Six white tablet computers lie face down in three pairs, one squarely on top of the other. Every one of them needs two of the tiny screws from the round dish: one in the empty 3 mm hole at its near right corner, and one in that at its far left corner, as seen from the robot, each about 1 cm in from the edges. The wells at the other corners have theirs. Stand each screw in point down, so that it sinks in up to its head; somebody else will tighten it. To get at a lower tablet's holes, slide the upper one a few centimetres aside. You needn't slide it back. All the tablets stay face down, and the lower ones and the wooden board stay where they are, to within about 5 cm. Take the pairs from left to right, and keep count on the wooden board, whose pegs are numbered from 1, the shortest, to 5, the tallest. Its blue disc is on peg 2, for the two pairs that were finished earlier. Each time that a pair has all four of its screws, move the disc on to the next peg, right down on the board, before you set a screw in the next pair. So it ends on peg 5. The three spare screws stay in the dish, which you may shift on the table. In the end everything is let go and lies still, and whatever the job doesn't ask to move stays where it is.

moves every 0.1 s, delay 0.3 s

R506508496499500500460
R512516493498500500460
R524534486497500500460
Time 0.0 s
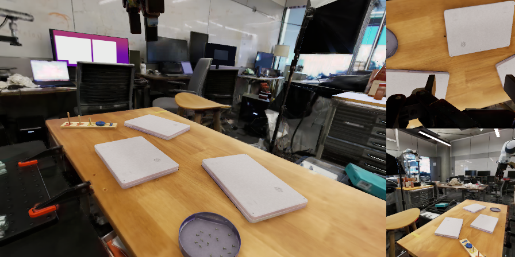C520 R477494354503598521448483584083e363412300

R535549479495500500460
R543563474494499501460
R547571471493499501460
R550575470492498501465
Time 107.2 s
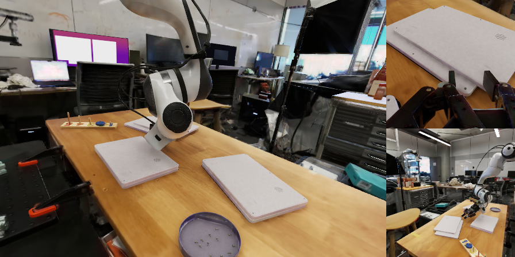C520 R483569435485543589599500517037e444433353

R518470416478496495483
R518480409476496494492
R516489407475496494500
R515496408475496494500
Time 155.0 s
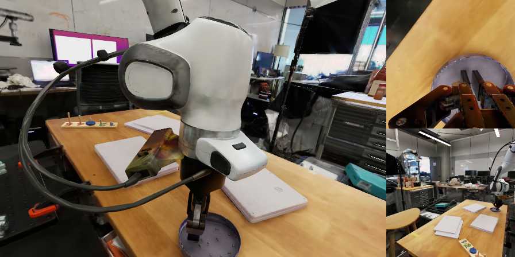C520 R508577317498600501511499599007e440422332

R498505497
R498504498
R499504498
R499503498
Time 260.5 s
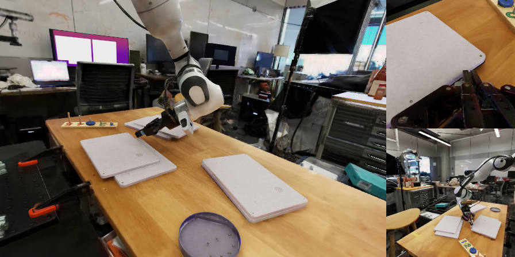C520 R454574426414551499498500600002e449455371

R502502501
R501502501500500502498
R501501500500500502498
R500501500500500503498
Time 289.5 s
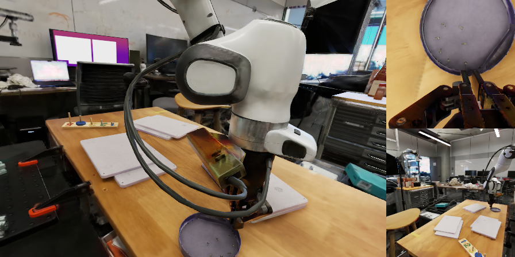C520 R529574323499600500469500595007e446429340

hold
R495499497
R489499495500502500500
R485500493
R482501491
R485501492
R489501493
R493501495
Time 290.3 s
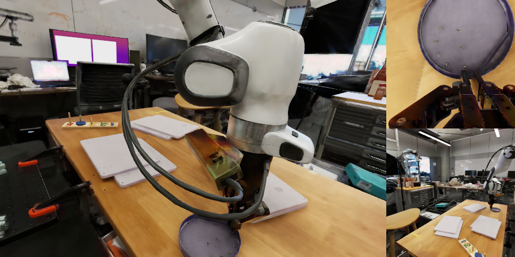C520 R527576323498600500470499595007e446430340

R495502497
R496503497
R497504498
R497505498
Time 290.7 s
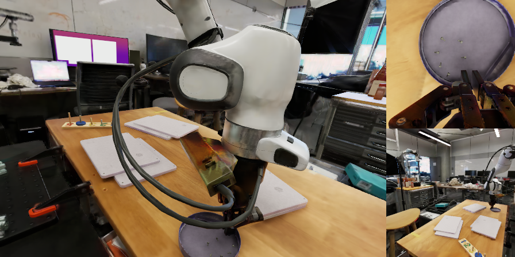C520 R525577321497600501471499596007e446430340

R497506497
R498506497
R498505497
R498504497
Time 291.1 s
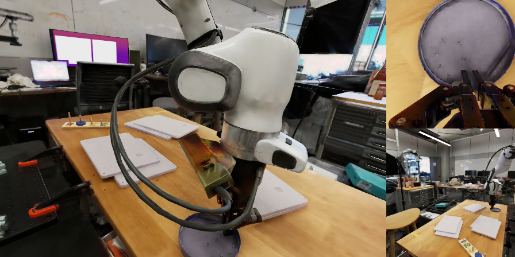C520 R525578322497600501471498596007e447430340

R499503497
R499502498
R499502498
R499502498
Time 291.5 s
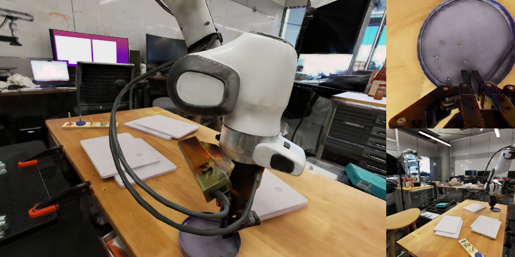C520 R525579321497600501471499596007e447430340

R499503498
R498503498
R498502498
hold
hold
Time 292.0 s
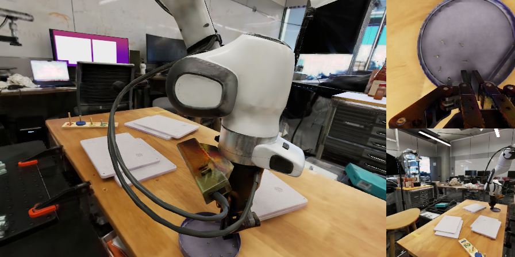C520 R525580321498600500471499596007e447431340

hold
hold
hold
hold
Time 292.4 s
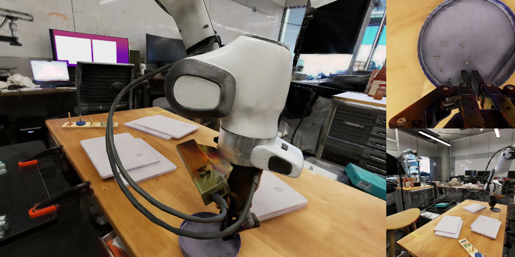C520 R525580321499600500471500596007e447431340

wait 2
R498495499
R498490499
R499480499
R499469499
R502465501
R504463505
R503479507
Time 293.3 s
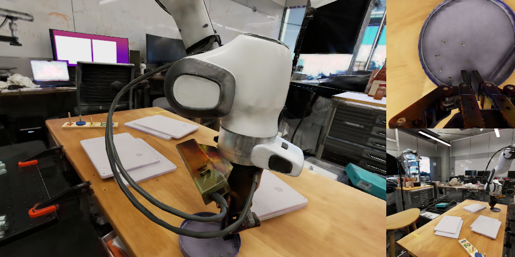C520 R526578321500600500471500596007e446430339

R504495508
R503506506498501503500
R503511505498501503500
R504509504498502503500
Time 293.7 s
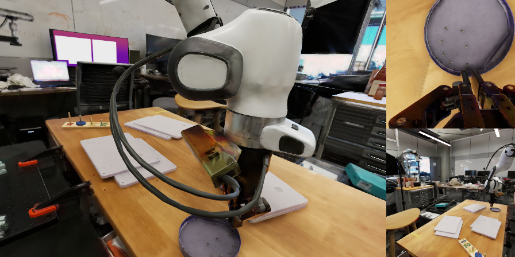C520 R528571322502600502470499595007e444427339

R506506503498502502500
R506502502498502501500
R506500502
R506499502
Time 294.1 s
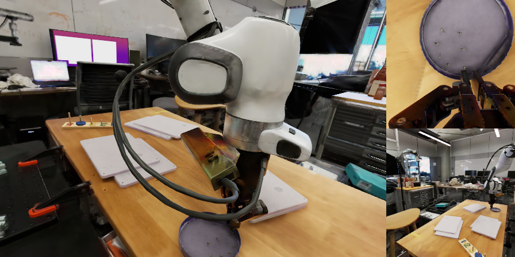C520 R527574322500600501469499595007e445428339

R506498502
R505499502
R502500501
hold
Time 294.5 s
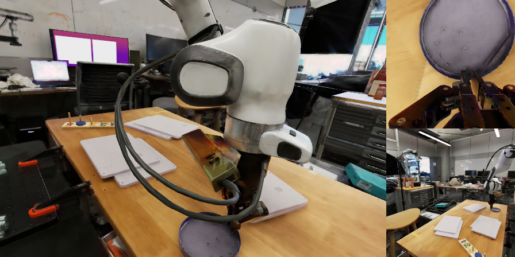C520 R528574323501600501470499595007e446429340

R498500498
R498499497
R499499498
hold
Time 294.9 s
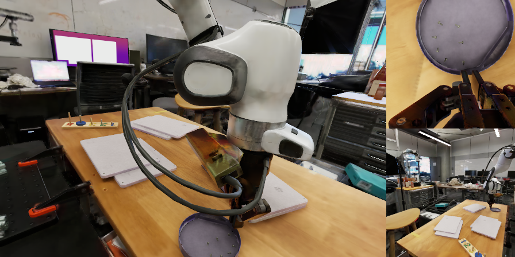C520 R529575324500600500471500596007e446429340

hold
hold
hold
R494499498
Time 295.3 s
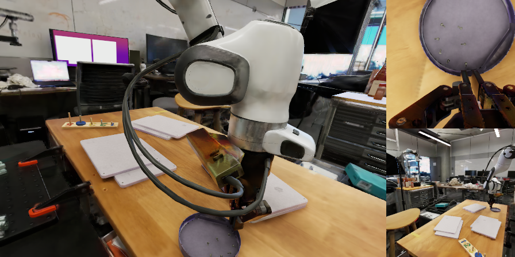C520 R529574323500600499471501596007e446430340

R489499496501499500500
R485500494
R481501493
R484501495
R489501496
R493501498
R496502498501498498500
R496503498501498497500
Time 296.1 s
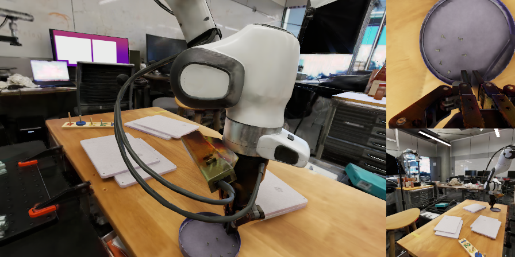C520 R525576321497600499472500596007e446429340

R497505498501498497500
R497506499501498497500
R498506499501498498500
R499506500502498497500
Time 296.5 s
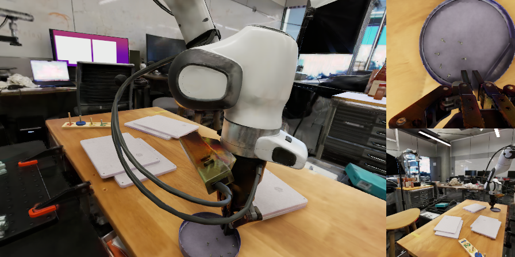C520 R525577321497600499471500596007e446430340

R499506499502498497500
R500505499502498497500
R500505499502499497500
R500504500502499497500
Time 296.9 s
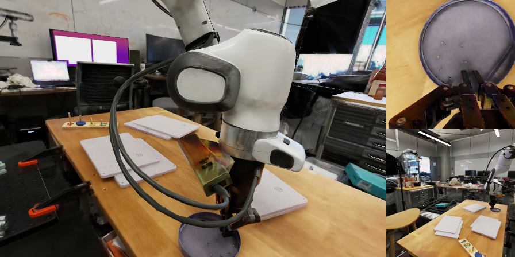C520 R524578321497600498471501596007e446430340

R500504500502499497500
R500504500502499497500
R501504500502499497500
R501504500502499497500
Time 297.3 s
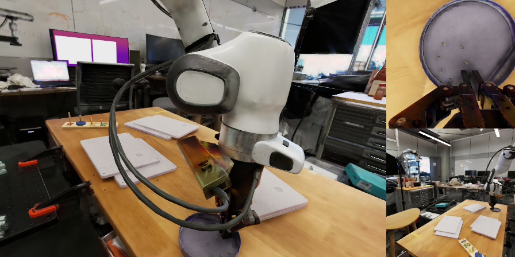C520 R524579321497600498471501596007e447430340

R501503500502499497500
R501503500502499497500
R501503500502499497500
R500502500502499498500
R499502500
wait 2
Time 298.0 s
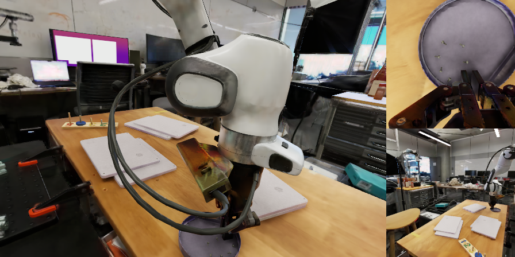C520 R525580321499600499470500595007e447431340

hold
hold
R499500501500500500492
R499500501500500500492
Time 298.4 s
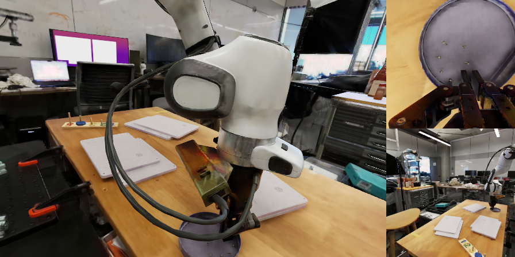C520 R525580321499600500470500595007e447431339

R498500501500500500494
R498500501
R498500501
R498500501
R498500501
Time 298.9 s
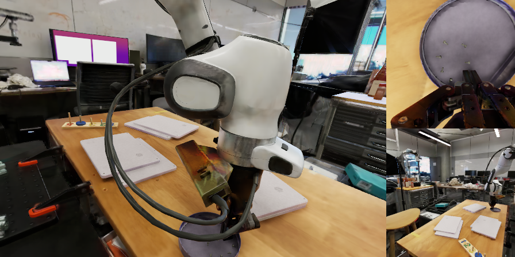C520 R525580321500600500470500595002e447431339

R498500501
R498500501
R498500501
R498498501
R498496501
R498493501
R498491501
R499491501
R500491501
R501486500
R501482500
R501465501499498501497
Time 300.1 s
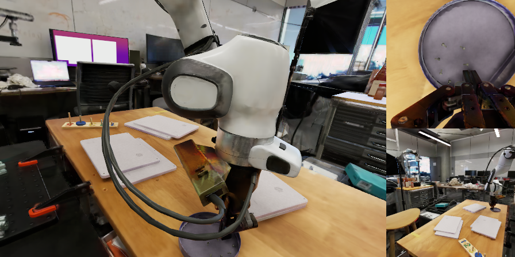C520 R524579321499600500470500595002e447430339

R500449501499496502497
R501440503498489503497
R501436505498483505498
R501447508496475507497
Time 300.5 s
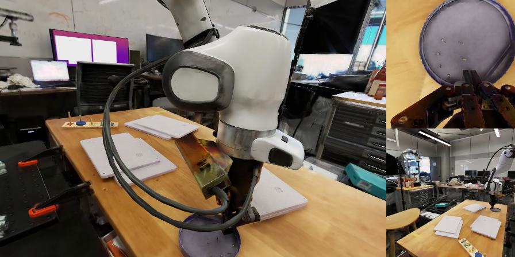C520 R525574322500600500467500594002e443427338

R504460509495468508497
R508476509493464508497
R511488509492462508497
R513498509490461507497
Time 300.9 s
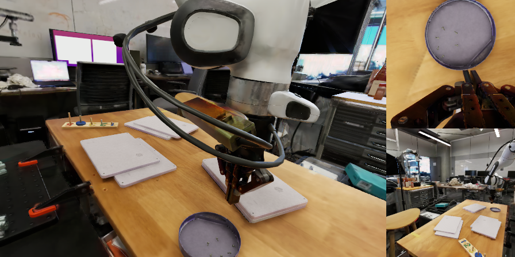C520 R525558325496600499447499585002e437421337

R515504508490460506497
R517510508489460506498
R518514507488460505497
R520517507487460504497
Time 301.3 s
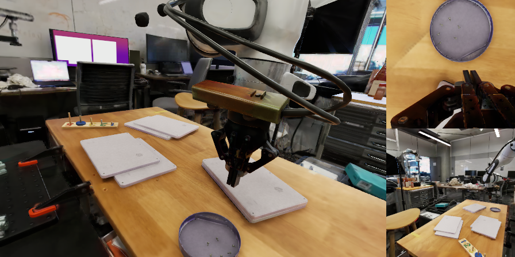C520 R526555330492599490419499558002e436420339

R521520507487460503497
R523521508488461501497
R523523508488462499497
R522520506490468499497
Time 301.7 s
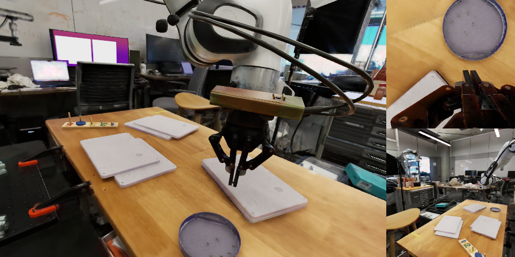C520 R528559334494597478402499521002e438423343

R519518504491473498497
R515512500493483498497
R512506497495490498497
R510501495497495499497
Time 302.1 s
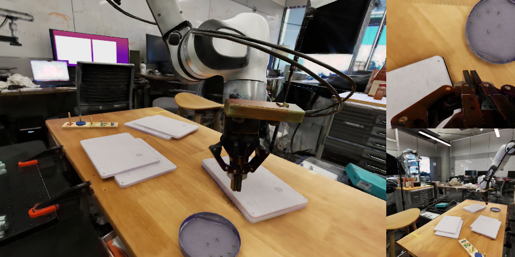C520 R531565338503595470401499486002e440426346

R510499494497497499497
R510498494497498498497
R510498494497498498497
R509499495498499498497
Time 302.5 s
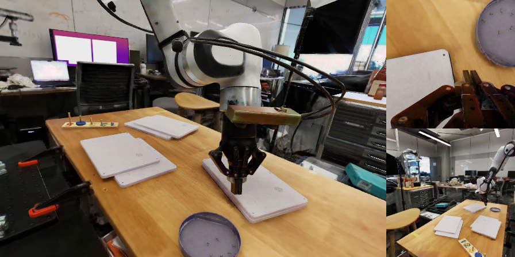C520 R532567339505595468402498479002e441427348

R507500497
R506501499
R504501500
R503501501
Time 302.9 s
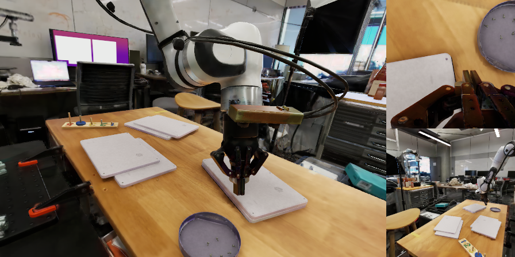C520 R533566337507594467403499478002e441428348

hold
hold
hold
hold
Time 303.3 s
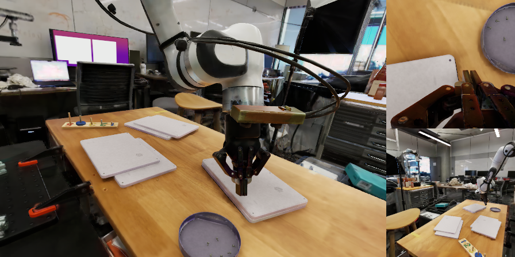C520 R534567337508594467403500477002e442428348

hold
R499500500494501499497
R499501500488501498498
R500503501479501496497
R500505503472501495497
R501506504467501493497
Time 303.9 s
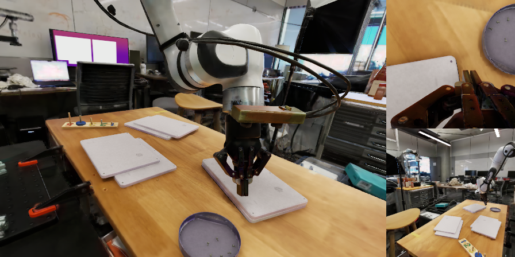C520 R535566336509592463403500477002e442429351

R503506504465501493497
R506505501469501493497
R508504498473501494497
R508502495482501496497
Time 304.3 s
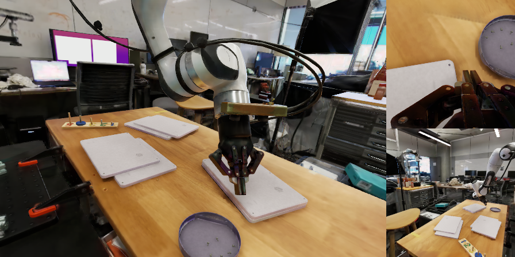C520 R533567338514577438403499477002e440436363

R507500493489501497497
R505498492495501499497
R502496493497502500497
R499496494
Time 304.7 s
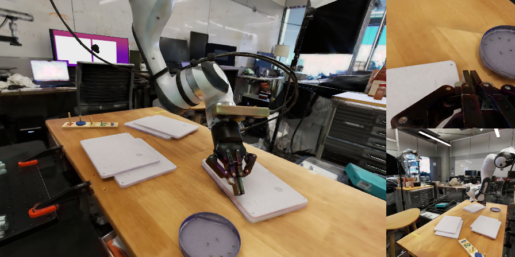C520 R535569340518562424403500477002e439444374

R498497496
R497499498
R497501499
R498502500
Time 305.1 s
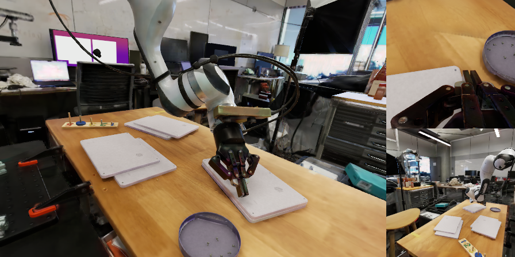C520 R536568338518560422403500478002e439446375

R498502500
R499502501
R499502501
hold
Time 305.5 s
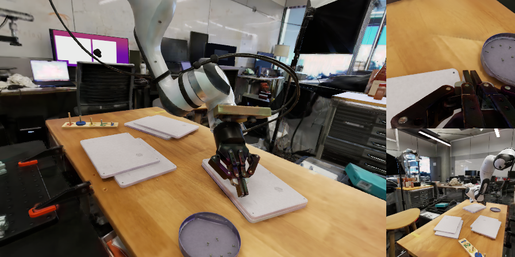C520 R536568338517559421402500478002e439446375

hold
hold
hold
hold
